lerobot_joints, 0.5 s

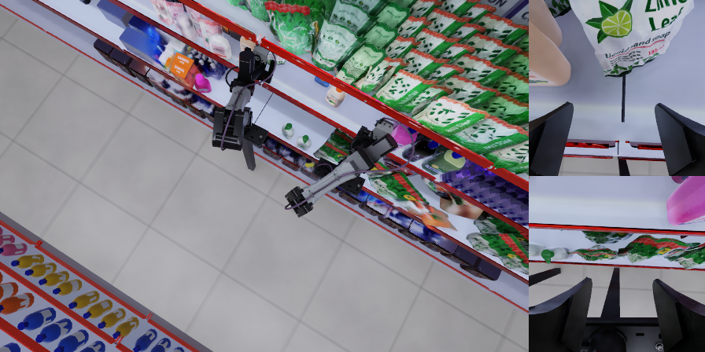R joints -29 18 32 -63 -19 -21, 129 -253 441, 70 -2 -71, -2 -100 1, 64. L joints 19 51 11 10 17 10, 270 274 391, 88 -1 -47, -2 -100 0, 86. Camera -335 -48 1588, 15 8 -99, 46 -89 0
{"right_j1.pos": -29.4, "right_j2.pos": 18.0, "right_j3.pos": 31.8, "right_j4.pos": -62.9, "right_j5.pos": -19.4, "right_j6.pos": -21.5, "right_grip.pos": 74, "left_j1.pos": 18.7, "left_j2.pos": 50.8, "left_j3.pos": 10.9, "left_j4.pos": 10.4, "left_j5.pos": 16.6, "left_j6.pos": 9.7, "left_grip.pos": 99}

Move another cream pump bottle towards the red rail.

{"right_j1.pos": -29.4, "right_j2.pos": 18.0, "right_j3.pos": 31.8, "right_j4.pos": -62.9, "right_j5.pos": -19.4, "right_j6.pos": -21.5, "right_grip.pos": 74, "left_j1.pos": 53.5, "left_j2.pos": 65.4, "left_j3.pos": 15.7, "left_j4.pos": 21.2, "left_j5.pos": 48.7, "left_j6.pos": 23.0, "left_grip.pos": 100}
